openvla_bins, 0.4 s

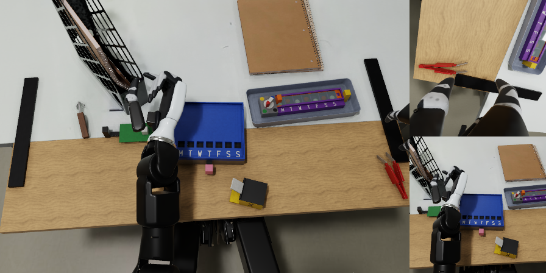R 415 -10 842, -5 29 96, -37 -90 25, 54, tips 11 31 210, 16 100 204, -3 54 137, -25 64 135, -47 75 135. L -141 -131 847, -66 -68 33, 75 -57 32, 15, tips 9 59 193, 17 127 184, 25 88 133, 47 95 126, 69 106 120. Camera 891, 0 -42 -91

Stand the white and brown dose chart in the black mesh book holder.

128 128 128 128 128 128 156 128 128 128 128 128 128 128 128 128 128 128 128 128 128 128 112 150 100 146 100 141 65 128 127 128 128 129 128 128 128 128 128 128 128 128 128 128
